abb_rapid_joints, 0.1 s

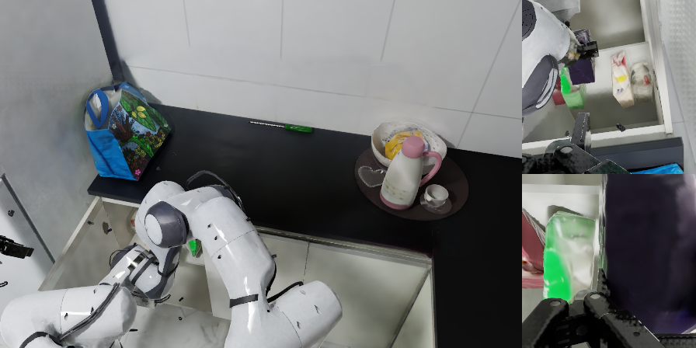R joints 38 67 19 -95 -110 122 146, 467 238 -265, 76 -12 -64, 14 99 -3, 59. L joints 11 -77 57 -163 33 112 47, 206 451 166, 44 -17 -88, 34 94 -1, 88. Camera -384 -193 1058, 70 5 -71, 6 -100 0
T_ROB_R: MoveAbsJ [38.2,67.4,19.0,-95.0,-109.8,122.0,145.6], vmax, fine, tool0;
T_ROB_R: g_MoveTo 59.2;
T_ROB_L: MoveAbsJ [10.7,-77.3,57.1,-163.3,33.4,112.3,47.4], vmax, fine, tool0;
T_ROB_L: g_MoveTo 87.8;

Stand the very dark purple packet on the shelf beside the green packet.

T_ROB_R: MoveAbsJ [38.2,68.4,18.9,-93.4,-110.3,122.3,145.5], vmax, fine, tool0;
T_ROB_R: g_MoveTo 20.0;
